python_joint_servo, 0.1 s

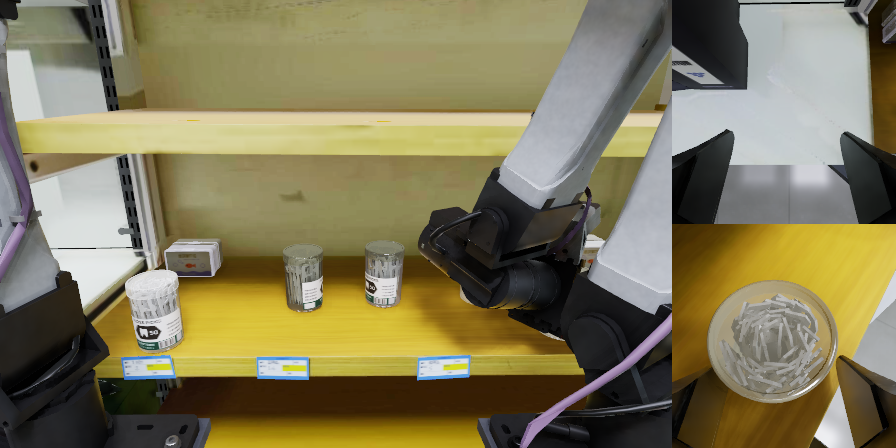R joints 27 81 13 -11 71 76, 203 -293 28, 50 -81 -31, -85 -53 3, 86. L joints 76 88 81 -64 53 66, 189 505 230, 83 0 -56, 0 -100 0, 87. Camera -247 5 298, 95 0 -30, 0 -100 -1
right.servo_j([0.478, 1.409, 0.228, -0.185, 1.245, 1.322])
right.gripper.move(0.086)
left.servo_j([1.318, 1.530, 1.411, -1.112, 0.925, 1.152])
left.gripper.move(0.087)

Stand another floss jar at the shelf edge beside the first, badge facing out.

right.servo_j([0.427, 1.435, 0.223, -0.044, 1.265, 1.236])
right.gripper.move(0.087)
